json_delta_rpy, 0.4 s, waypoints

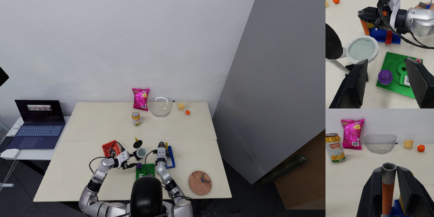R 418 -56 119, 100 -2 -1, -2 -100 1, 19. L 287 105 173, 34 -81 -48, -94 -34 -7, 48. Camera -107 -39 1089, 65 -2 -76, -2 -100 2

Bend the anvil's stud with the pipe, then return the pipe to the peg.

{"right": {"position": {"x": 1.1, "y": -0.8, "z": 8.4}, "rotation": {"roll": 0.4, "pitch": 0.5, "yaw": 0.0}, "grip": 0.00}, "left": {"position": {"x": -0.2, "y": -0.1, "z": 0.2}, "grip": 0.59}}
